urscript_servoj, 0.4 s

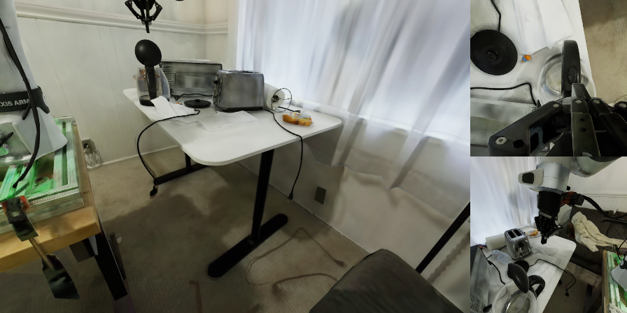R joints 26 -18 6 -136 8 127 -44, 403 275 327, 6 16 -98, -95 31 -1, 1. Camera 117 -644 273, 56 67 -49, 78 -62 5
servoj([0.4538, -0.3130, 0.0976, -2.3684, 0.1451, 2.2153, -0.7621])
rq_move(253)

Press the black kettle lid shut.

servoj([0.4586, -0.2940, 0.1070, -2.3419, 0.1546, 2.2039, -0.7406])
rq_move(255)
